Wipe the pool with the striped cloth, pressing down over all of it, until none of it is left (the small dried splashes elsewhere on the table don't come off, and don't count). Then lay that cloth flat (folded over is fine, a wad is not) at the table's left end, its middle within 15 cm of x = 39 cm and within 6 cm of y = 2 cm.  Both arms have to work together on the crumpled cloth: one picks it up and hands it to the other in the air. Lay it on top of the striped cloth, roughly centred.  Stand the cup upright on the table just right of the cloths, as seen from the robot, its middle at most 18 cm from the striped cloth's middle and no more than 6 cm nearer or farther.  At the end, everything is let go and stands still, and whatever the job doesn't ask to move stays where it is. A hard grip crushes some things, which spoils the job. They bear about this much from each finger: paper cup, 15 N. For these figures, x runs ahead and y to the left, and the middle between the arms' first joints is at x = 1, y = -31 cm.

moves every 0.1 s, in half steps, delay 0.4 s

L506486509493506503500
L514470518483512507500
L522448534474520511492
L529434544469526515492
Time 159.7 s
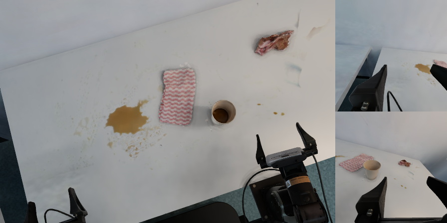C576 R573716289488527595592467521100 L424708251465522591591487538100

L533434556466530516491
L536440561466532516495
L536452567468532517493
L539460570470534516494
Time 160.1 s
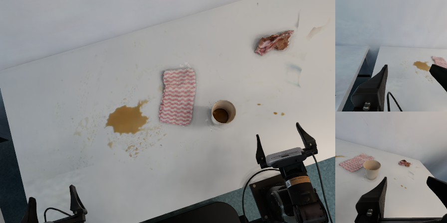C576 R573716289488527595592467521100 L427705254470530591594493533095

L533472554478526509500
L536478557480526508495
L541482563477528507495
L536484557481524508500
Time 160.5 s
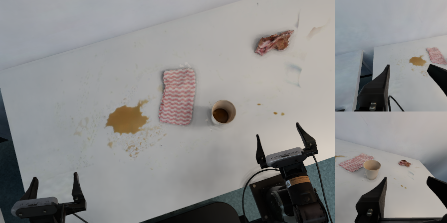C576 R573716289488527595592467521100 L432696264481545587598508517085

L540488561481526508495
L546492566481528508495
L544494562483526507500
L547500563483526507495
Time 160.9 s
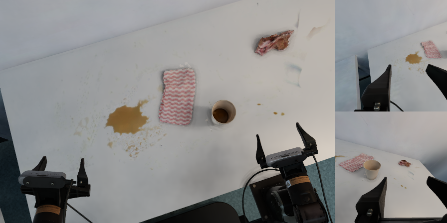C576 R573716289488527595592467521100 L438693273491556583599515501079

L552506565483528505495
L551506561484528504500
L555510562484528504495
L560516562484530504495
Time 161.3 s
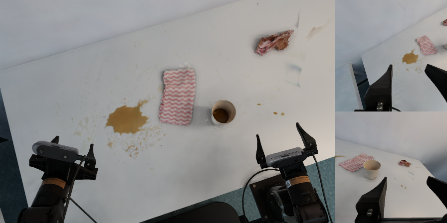C576 R573716289488527595592467521100 L444693283499564576597519485074

L560520562484530504500
L563526559486530502495
L566530557486530502495
L568534556486530502500
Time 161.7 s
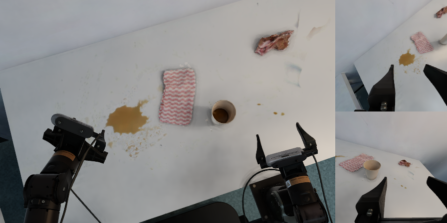C576 R573716289488527595592467521100 L452696293508572569593520468067

L569538554487530501495
L569542548487530501500
L570542545487532501500
L554530532491524499500
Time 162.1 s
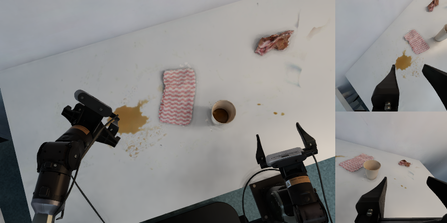C576 R573716289488527595592467521100 L461701302517578560586518452062

L554532528491522499500
L561538527491524499500
L569546532491528499500
L554536521493522499500
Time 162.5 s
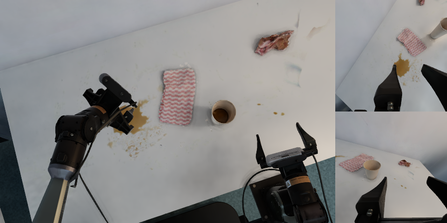C576 R573716289488527595592467521100 L471709310525583551577515438058

L554538517492522497492
L561544516492524497492
L571552521492528497495
L555540514493522499500
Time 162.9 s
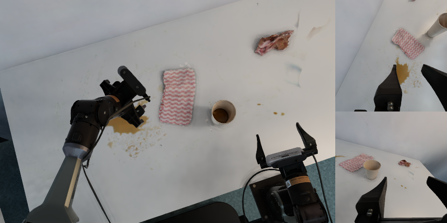C576 R573716289488527595592467521100 L479716314530585543568513428058

L551538509495520498500
L548534506494518496500
L548534506494518496500
L545530503494516496500
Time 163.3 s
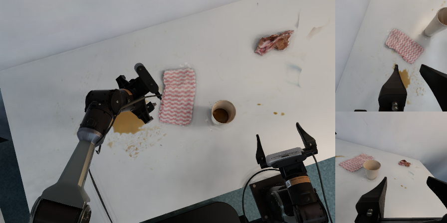C576 R573716289488527595592467521100 L488725317535587535559509419050

L538524502497514497500
L530514501498510496500
L527510502498510496495
L525508503497508497495
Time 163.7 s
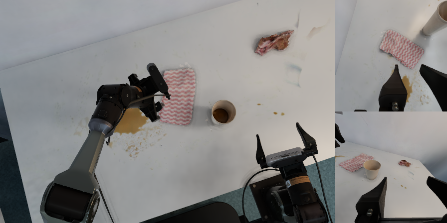C576 R573716289488527595592467521100 L494731319538588529551506414050

L524508501497508497500
L523510499497508497500
L525510498497508497500
L525508498498508496500
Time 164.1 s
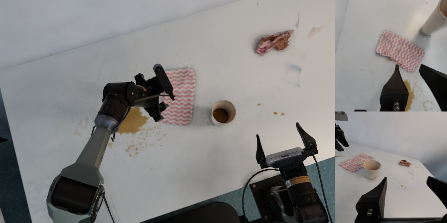C576 R573716289488527595592467521100 L497735319540588527547505412047

L521504498498506496500
L516500498
L513498499
L512496497
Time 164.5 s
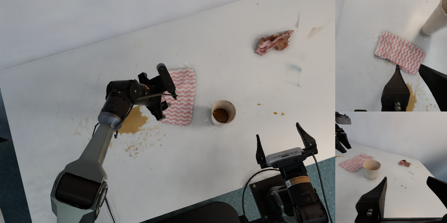C576 R573716289488527595592467521100 L499737320541588525544504410045

L512496497
L510496498
L508498499
hold
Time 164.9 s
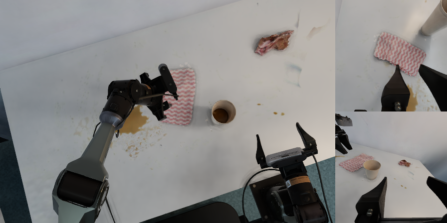C576 R573716289488527595592467521100 L500738320542588524543504410045

hold
hold
hold
hold
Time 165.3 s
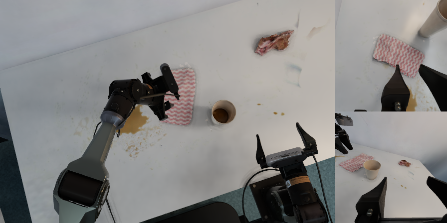C576 R573716289488527595592467521100 L501737320543587523542503409045

L519510510500496500500
L541522520
L561532529501492502500
L567538531499492503500
L547528524499492503500
L534528521499492503500
L529528518501492502500
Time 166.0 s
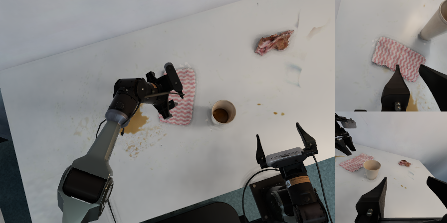C576 R573716289488527595592467521100 L506739321544587523542503410045

L518522517501494502500
L510524513
L509526511
L505518511
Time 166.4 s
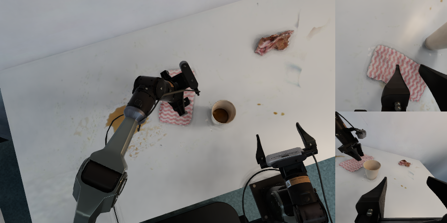C576 R573716289488527595592467521100 L515745325542587524545502411045

L502518510
L500516511
L500516511504496500500
L499514509
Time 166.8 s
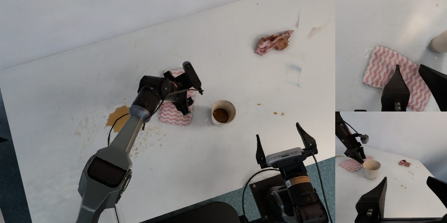C576 R573716289488527595592467521100 L517749326542588523546501411045

L499518507
L498522505
L498526505
L497528503
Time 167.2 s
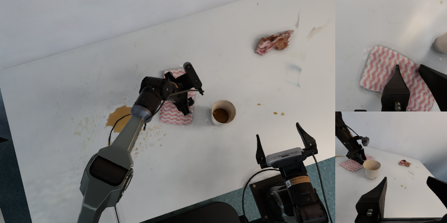C576 R573716289488527595592467521100 L518752326541588523547502411045

L496526502
L496524500
L495524498
L495524498
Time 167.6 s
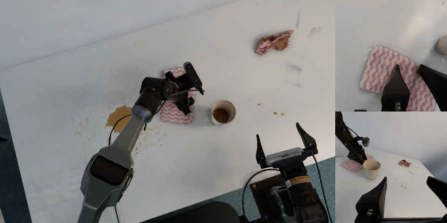C576 R573716289488527595592467521100 L518752327542587525547503412045

L495524498
L495522498
L494522496
L493520494
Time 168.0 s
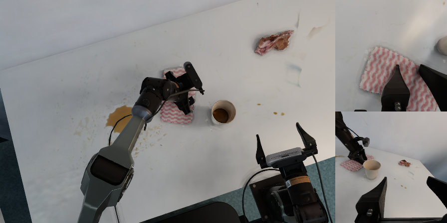C576 R573716289488527595592467521100 L518752328542587526547503412045

L493520494
L493518494
L493518494
L493518494
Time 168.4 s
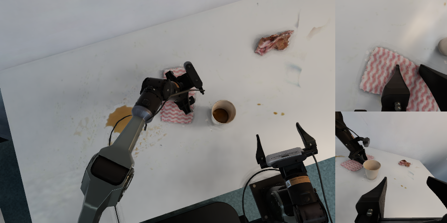C576 R573716289488527595592467521100 L519752328542587527548504412045

L493518494
L493516494
L495516493
L495514493
L495514493
L495514493
L495514493
L495514493
L495514493
L495514493
L495514493
L495514493
L476512484496500506500
L455508473496498506500
L436506464493496509500
L419506460491496510500
L407508458490494513500
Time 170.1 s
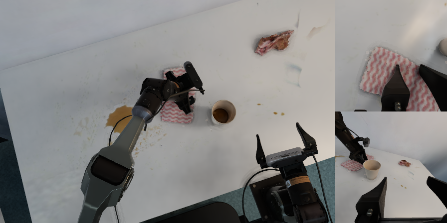C576 R573716289488527595592467521100 L519752329542586527548504413045

L401508458492494512500
L421506470494496511500
L421506470494496511500
L415508466494496511500
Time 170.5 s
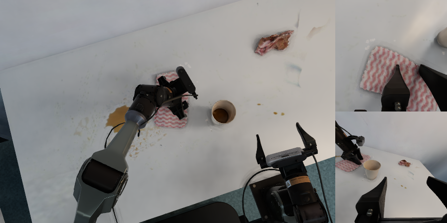C576 R573716289488527595592467521100 L511752324539588528551504414045

L424506473496498510500
L427504475496498510500
L429508475493498509500
L427506475493498509500
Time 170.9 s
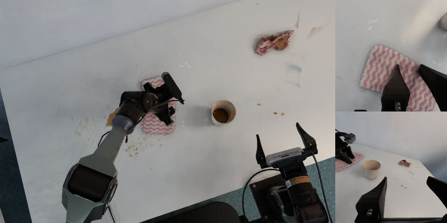C576 R573716289488527595592467521100 L500752319535590527555504416045

L426504476496498510500
R502490506491504506500 L426506476496498510500
R504480509486510512500 L426504476496498510500
R508464519478516520500 L426504478493498509500
